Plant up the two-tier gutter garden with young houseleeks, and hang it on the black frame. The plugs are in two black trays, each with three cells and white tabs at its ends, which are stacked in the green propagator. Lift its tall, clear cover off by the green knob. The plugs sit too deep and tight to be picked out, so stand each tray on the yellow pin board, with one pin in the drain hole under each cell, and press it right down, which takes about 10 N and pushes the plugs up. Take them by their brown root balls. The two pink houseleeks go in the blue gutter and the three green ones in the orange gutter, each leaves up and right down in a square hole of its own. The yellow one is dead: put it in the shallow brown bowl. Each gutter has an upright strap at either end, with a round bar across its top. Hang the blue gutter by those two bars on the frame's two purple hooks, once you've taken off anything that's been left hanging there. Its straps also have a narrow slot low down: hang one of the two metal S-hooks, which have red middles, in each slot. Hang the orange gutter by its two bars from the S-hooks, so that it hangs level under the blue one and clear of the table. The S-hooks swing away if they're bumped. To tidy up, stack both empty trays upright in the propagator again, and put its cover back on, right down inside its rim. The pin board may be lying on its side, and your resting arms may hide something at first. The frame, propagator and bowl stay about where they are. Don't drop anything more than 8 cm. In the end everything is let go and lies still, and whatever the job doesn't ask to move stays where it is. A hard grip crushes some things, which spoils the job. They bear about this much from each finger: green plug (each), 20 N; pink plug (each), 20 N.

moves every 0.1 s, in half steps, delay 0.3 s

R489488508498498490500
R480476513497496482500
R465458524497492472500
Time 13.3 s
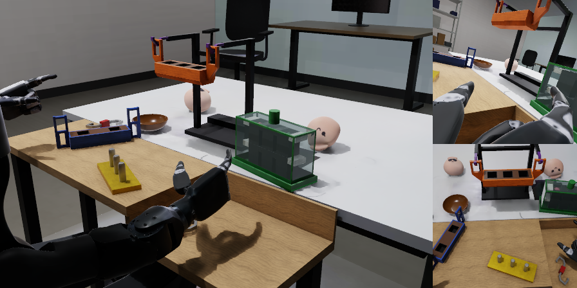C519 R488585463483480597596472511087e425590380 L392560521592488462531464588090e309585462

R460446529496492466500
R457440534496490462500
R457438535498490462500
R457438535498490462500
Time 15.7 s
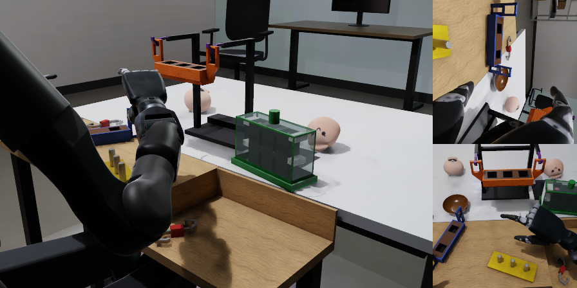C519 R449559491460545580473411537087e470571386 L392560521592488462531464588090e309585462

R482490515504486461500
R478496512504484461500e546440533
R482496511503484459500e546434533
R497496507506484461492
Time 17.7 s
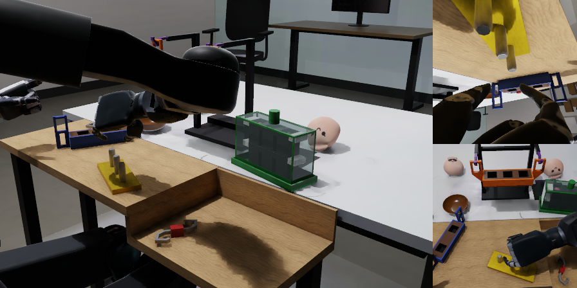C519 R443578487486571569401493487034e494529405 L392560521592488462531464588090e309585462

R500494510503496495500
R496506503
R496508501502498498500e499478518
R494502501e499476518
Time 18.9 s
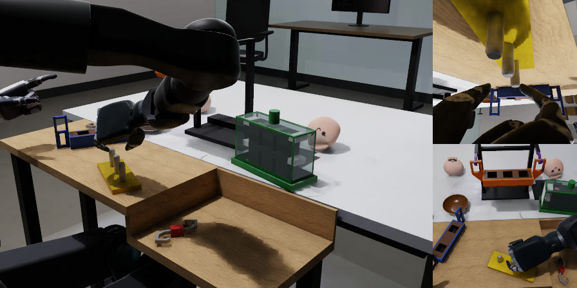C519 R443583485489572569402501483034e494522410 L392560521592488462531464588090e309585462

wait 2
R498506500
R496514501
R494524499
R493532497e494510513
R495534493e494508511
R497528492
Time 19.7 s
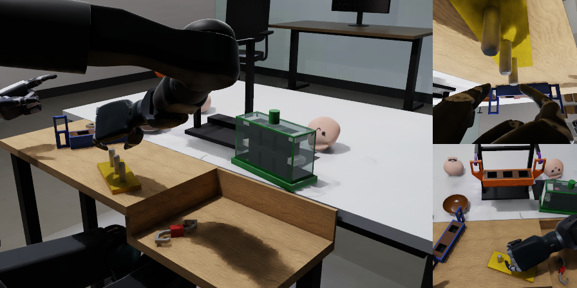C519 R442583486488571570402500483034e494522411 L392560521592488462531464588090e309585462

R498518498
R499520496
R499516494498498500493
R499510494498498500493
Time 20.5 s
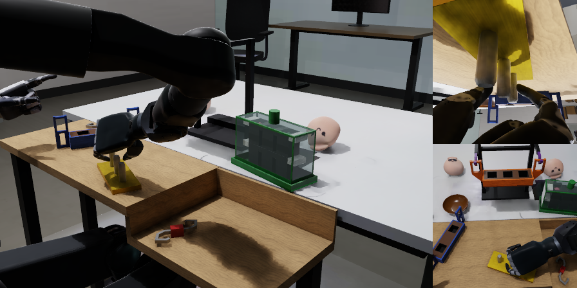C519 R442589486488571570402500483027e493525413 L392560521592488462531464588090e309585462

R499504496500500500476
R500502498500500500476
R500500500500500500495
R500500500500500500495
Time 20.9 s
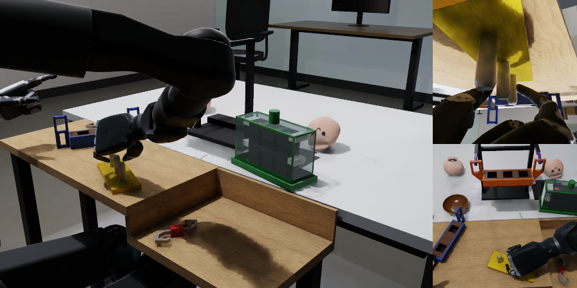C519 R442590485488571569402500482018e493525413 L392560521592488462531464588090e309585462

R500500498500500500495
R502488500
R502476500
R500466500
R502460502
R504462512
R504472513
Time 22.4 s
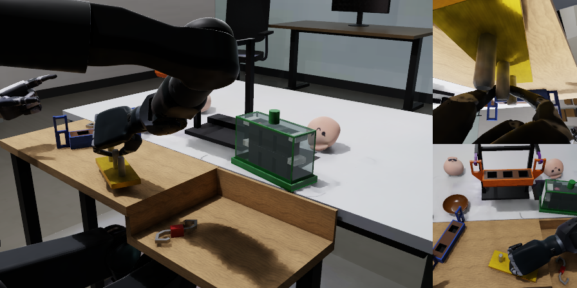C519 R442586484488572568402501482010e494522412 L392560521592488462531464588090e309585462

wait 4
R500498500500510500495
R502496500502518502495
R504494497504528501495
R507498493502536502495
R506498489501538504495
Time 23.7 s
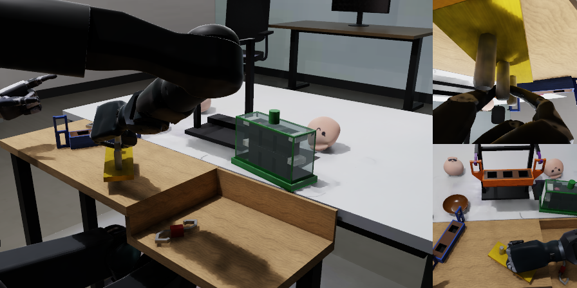C519 R444582486508569572401500511010e495524406 L392560521592488462531464588090e309585462

R497502492501536504495
R495502495501536504495e478576479
R491500497503536504495e470590481
R486512490499536506495
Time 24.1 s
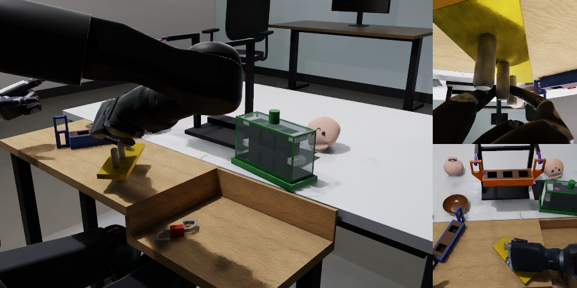C519 R447581485528568568408499539010e494530402 L392560521592488462531464588090e309585462

R484520487497534507495
R483508495501534506495e450590504
R485500505503536506495e440596506
R478516500497534507495
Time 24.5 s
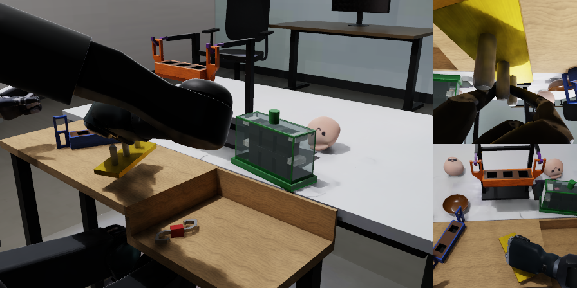C519 R450580484546568557423499564010e490542400 L392560521592488462531464588090e309585462

R473526498495532507495
R477518506499534504495e417586524
R482512511499536504495e404588522
R475526506495536507495
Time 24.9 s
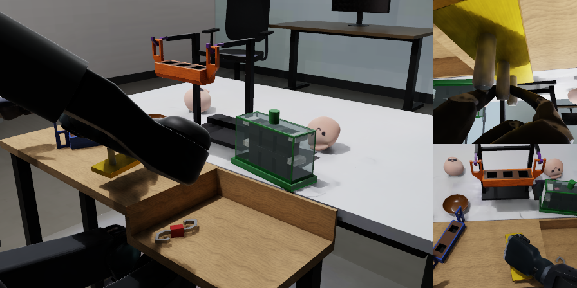C519 R452581483559568542443499582010e481556403 L392560521592488462531464588090e309585462

R472530505495534507495
R479526510499528504495e357594495
R472538501495524507495e373572493
R461544494493510507495
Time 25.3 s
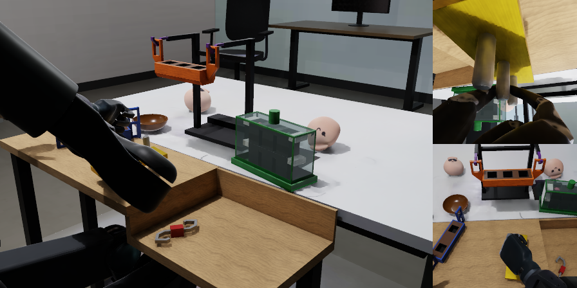C519 R453582484568569524467499594010e466569407 L392560521592488462531464588090e309585462

R471530497497504505495
R490514500e451522488
R496516499e449524484
R489522496498502500495
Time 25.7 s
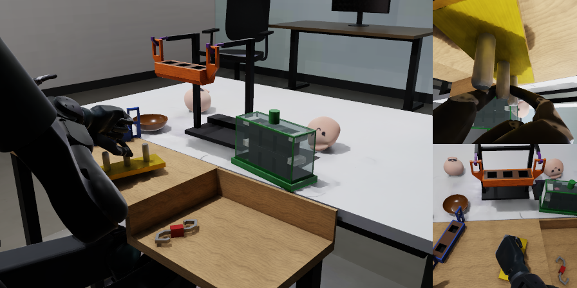C519 R450587485569571514480500598010e448581406 L392560521592488462531464588090e309585462

R485520496
R492512499
R494512499e472510490
R493510497e474510492
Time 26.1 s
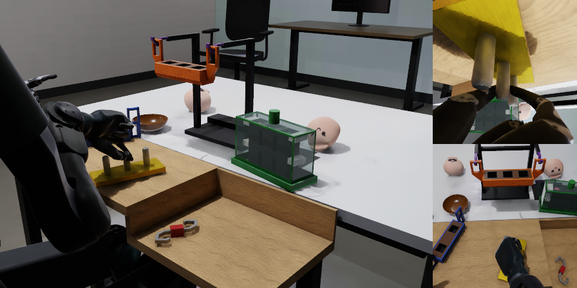C519 R450590485569571513482500598010e442584404 L392560521592488462531464588090e309585462

R491508495
R489508496
R489506496
R491506495
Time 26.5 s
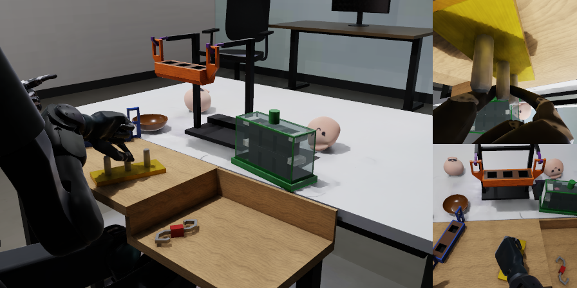C519 R451590486569571514482498598010e440584403 L392560521592488462531464588090e309585462

R491506495
R493506497
R495506497
R496504499
R498504498
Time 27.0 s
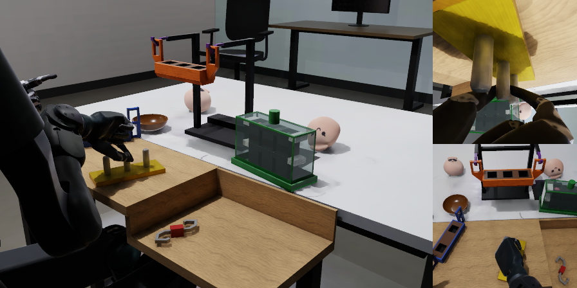C519 R450590485569571514482498598010e439585403 L392560521592488462531464588090e309585462

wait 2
R498502500498500500525
R500502500498500500525
R500500500500500500516
R504498499500502500505
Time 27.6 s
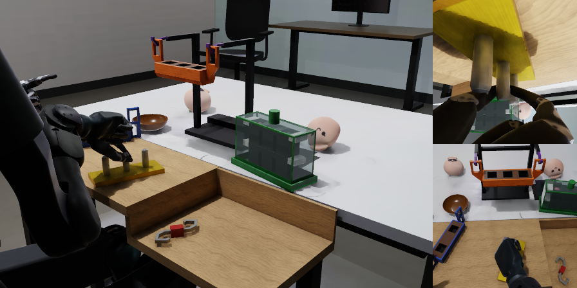C519 R450590485570570514482499598010e439585403 L392560521592488462531464588090e309585462

R504498499
R504498501
hold
R504484501
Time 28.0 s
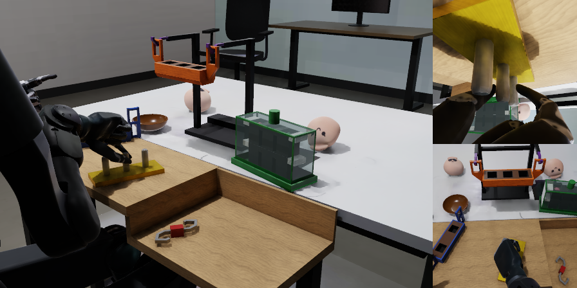C519 R449591485569571514481499598024e439585403 L392560521592488462531464588090e309585462

R506470501
R521452507502494500500
R532440511504488501500
R563434514504480501500
R585436514504474499500
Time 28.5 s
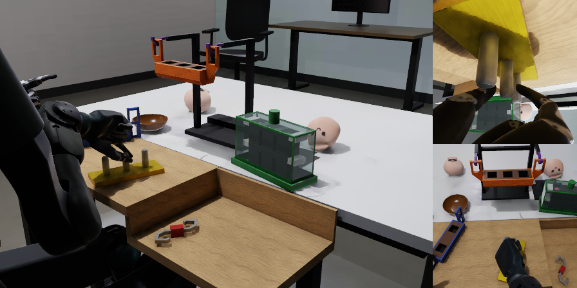C519 R450589485568572512482501598024e441584404 L392560521592488462531464588090e309585462

R606428513506472497500e661414481
R611426510504470497500e671392470
R621408506503472491500
R618400503502474489500
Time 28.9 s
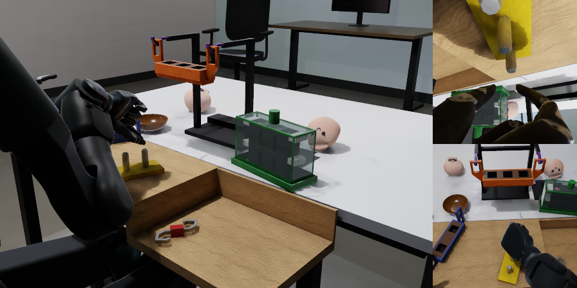C519 R458579488560577524466497594024e455577405 L392560521592488462531464588090e309585462

R596392504503474491505
R588388504501478492505e603354475
R583384509500480490514e592340481
R595374509500484486513
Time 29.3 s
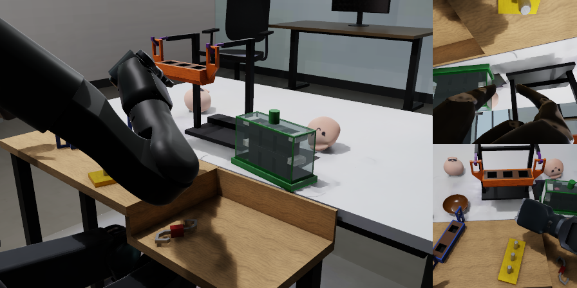C519 R473565490550578539445494583025e480558400 L392560521592488462531464588090e309585462

R590376516500486486518
R582384519500488486514e543294489
R571394523504494485509
R561398528510500486500
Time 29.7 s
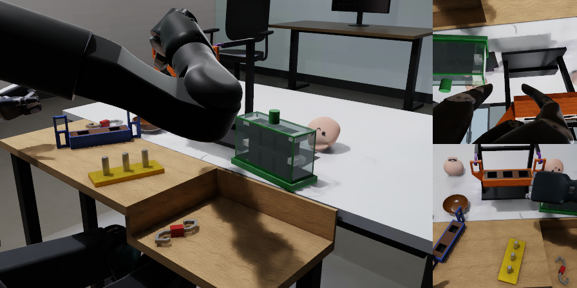C519 R484550493542579545431496572038e494532397 L392560521592488462531464588090e309585462

R528432522509498492500
R510466509e498462502
R500486502
R502490500
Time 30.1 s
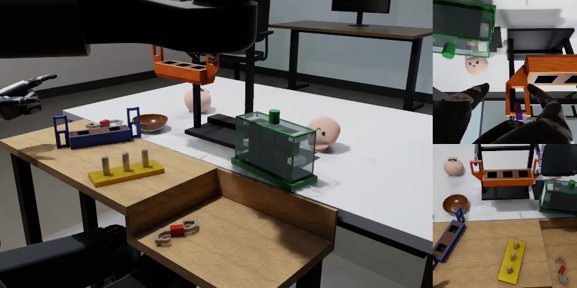C519 R495536497544577547427500569046e499507397 L392560521592488462531464588090e309585462

R502490502
R502492502
R500494500
hold
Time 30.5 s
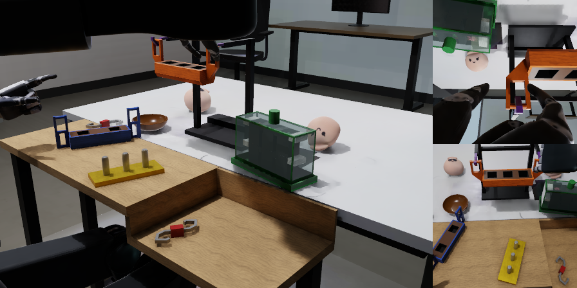C519 R495535497545576547427501568046e498503398 L392560521592488462531464588090e309585462

hold
hold
hold
R499492506
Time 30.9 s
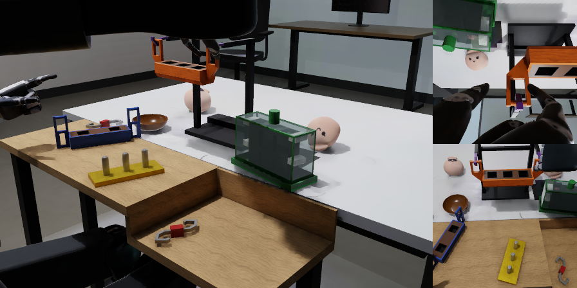C519 R495534497545576547427500568046e498503398 L392560521592488462531464588090e309585462

R498486512
R501488520
R502494526e492464526
R503502530e491464530
R508492535
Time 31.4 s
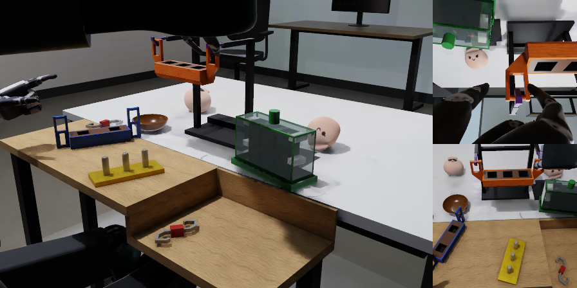C519 R496532498545576548427500569046e498501399 L392560521592488462531464588090e309585462

R504490536
R502504526
R498508514500498498496e493482517
R497508507e495480509
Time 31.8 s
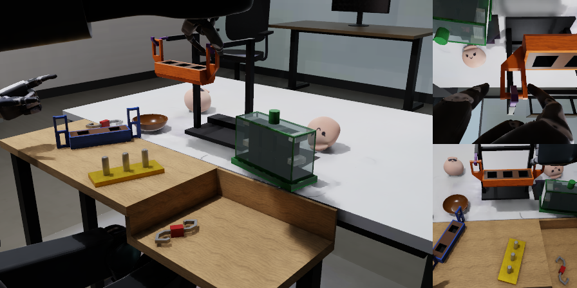C519 R498533503544576547427499569046e497497403 L392560521592488462531464588090e309585462

R497492505
R497488505
R498498502
hold
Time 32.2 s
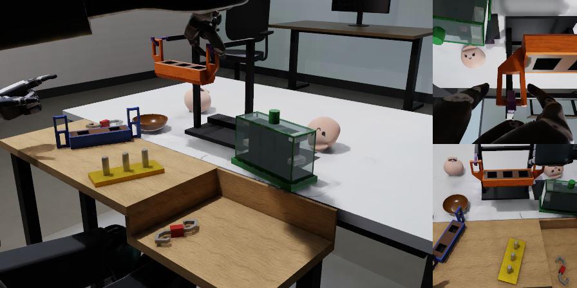C519 R498535505545576547427501569046e496496405 L392560521592488462531464588090e309585462

R498500500500500500460
R498500500500500500460
R500500500498500500471
R500500500498500500471
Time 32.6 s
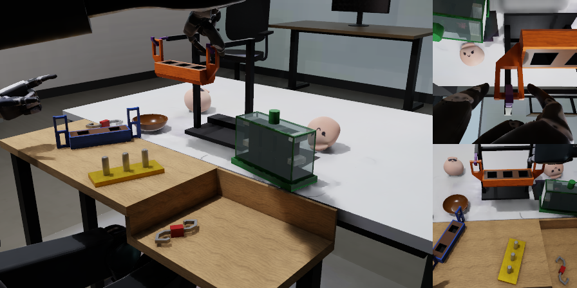C519 R498534505545576548427500569040e496495406 L392560521592488462531464588090e309585462

R498500500500500500471
R496496501
R500492500
R500486500
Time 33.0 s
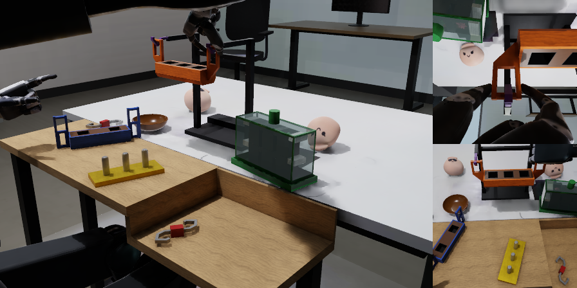C519 R498534505545576547427500569034e496495406 L392560521592488462531464588090e309585462

R500480500e492460501
R500474500e490450502
R498462502
R496466501
R496472499
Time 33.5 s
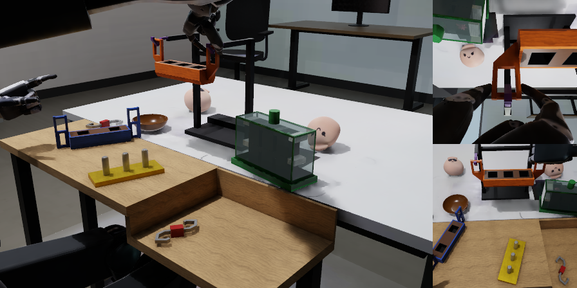C519 R498533505545577546428501569034e495492406 L392560521592488462531464588090e309585462

R495482493e491464495
R494484491e491460493
R490474489
R479476485
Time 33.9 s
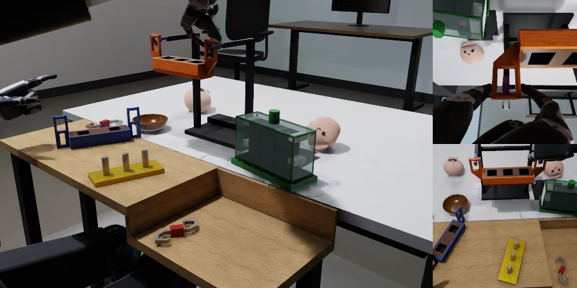C519 R497530505545576547427501568034e494487406 L392560521592488462531464588090e309585462

R481486481
R484486478
R493486485e496476487
R496486488e494474489
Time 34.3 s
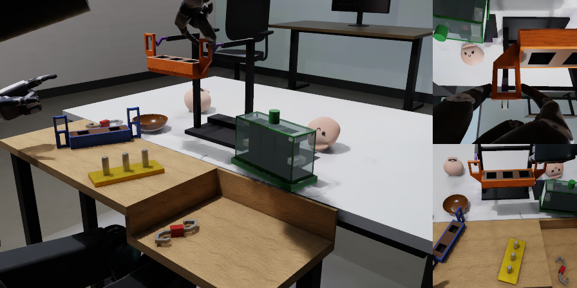C519 R493529502544576547426501568034e493482404 L392560521592488462531464588090e309585462

R492480491
R489476494
R492486489
R494488491
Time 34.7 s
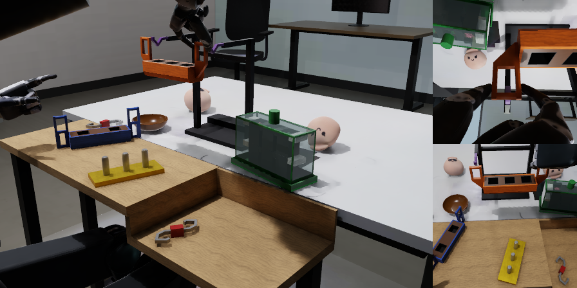C519 R491530498545577546427502568034e493480402 L392560521592488462531464588090e309585462

R494488491
R494488491
R499488494
R504488499e495488497
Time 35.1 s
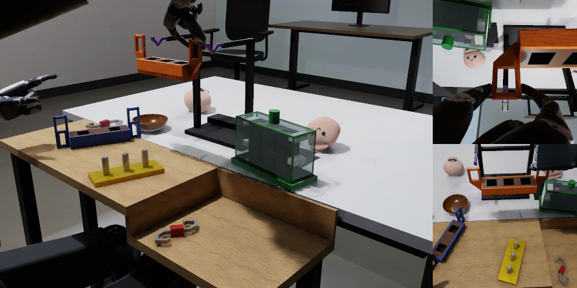C519 R488529496544577547426502568034e493479400 L392560521592488462531464588090e309585462

R505490503e496488499
R503486504
R501484506
R501488504
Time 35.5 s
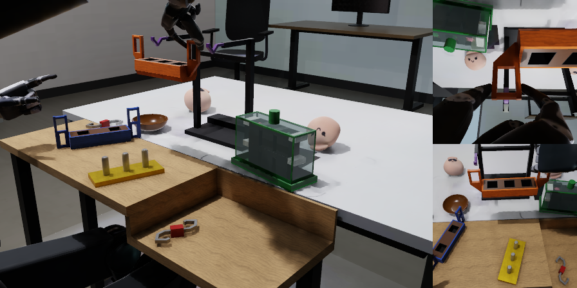C519 R488529495545577546427502568034e493478399 L392560521592488462531464588090e309585462

R502494502
R502496502
hold
hold
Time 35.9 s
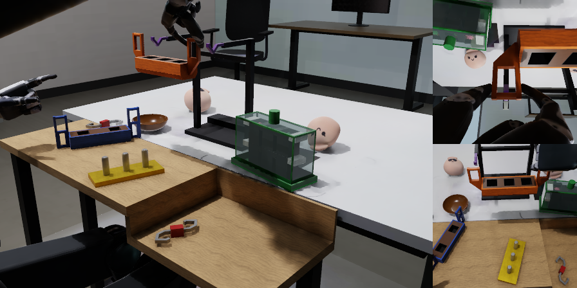C519 R488528495545576547427501568034e493477399 L392560521592488462531464588090e309585462

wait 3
R500520500
R502542500
R500570498
R499592494
R493576495494498503490
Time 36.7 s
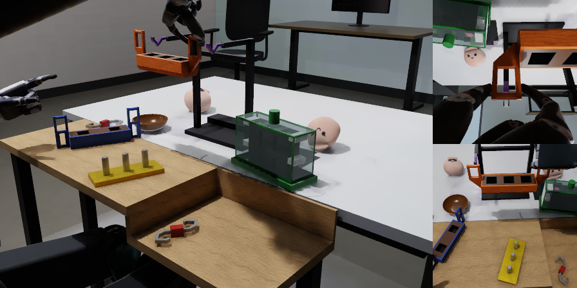C519 R489528496545575548427500569034e493478399 L392560521592488462531464588090e309585462

R493576495494498503490
R494578499
R493574497
R493582495496498503490e510560509
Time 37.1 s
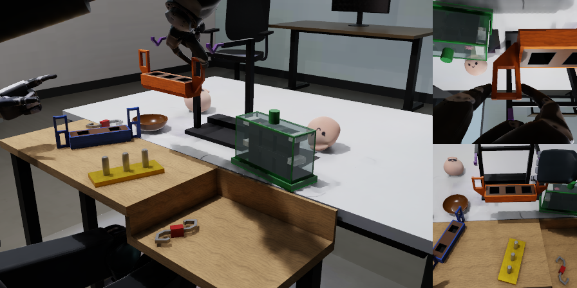C519 R490540495546575548428500569034e495484400 L392560521592488462531464588090e309585462

R495586497e510568509
R495578497
R493584493495498505490
R491586495
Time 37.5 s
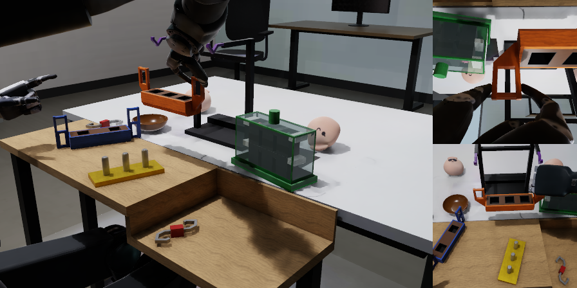C519 R490551496546574549427500568034e496492402 L392560521592488462531464588090e309585462

R493572497
R491568495e501558504
R491562495e500558500
R491560493
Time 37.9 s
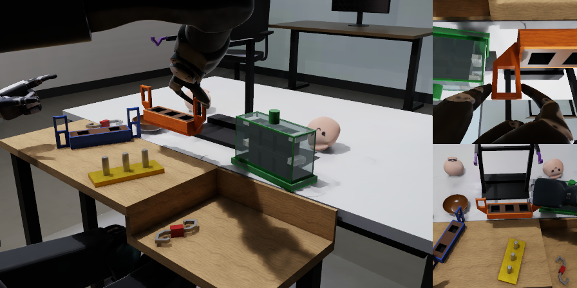C519 R490563496545575549427499568034e497501404 L392560521592488462531464588090e309585462

R490556491
R489544496
R491532497
R491528497
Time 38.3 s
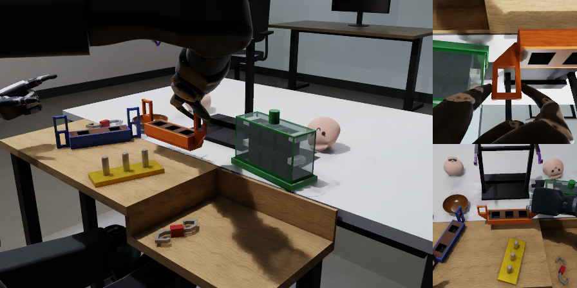C519 R490572496545575548427500568034e497509405 L392560521592488462531464588090e309585462

R491526497e499530496
R492524499e499532494
R493530493
R492532491
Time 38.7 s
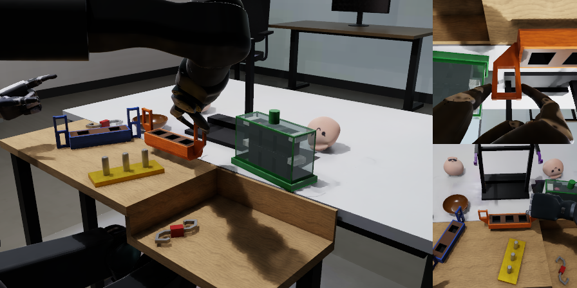C519 R490577495544575548427499568034e497513405 L392560521592488462531464588090e309585462

R491524493
R491516495
R492508499
R492506499
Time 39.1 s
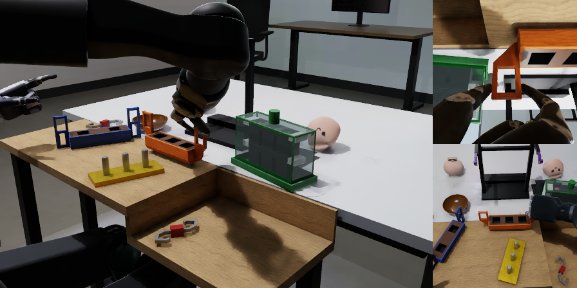C519 R490579495544576548427499568034e497517404 L392560521592488462531464588090e309585462

R492506499
R492506499
R493506497
R496504499
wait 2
